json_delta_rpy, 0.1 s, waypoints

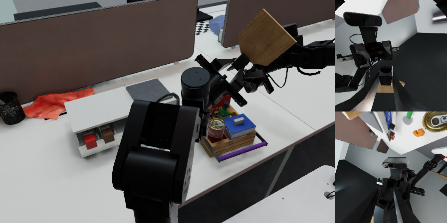R 324 -83 272, 17 97 -16, -87 7 -50, 32. L 307 -76 311, 30 -93 22, 77 37 51, 26. Camera -113 349 631, 68 -35 -65, -45 -89 0

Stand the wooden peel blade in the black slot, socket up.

{"right": {"position": {"x": 3.2, "y": -1.1, "z": 2.1}, "rotation": {"roll": -2.8, "pitch": -1.4, "yaw": 3.4}}, "left": {"position": {"x": -1.3, "y": -1.2, "z": -3.0}, "rotation": {"roll": 3.3, "pitch": 1.1, "yaw": -5.6}, "grip": 0.00}}
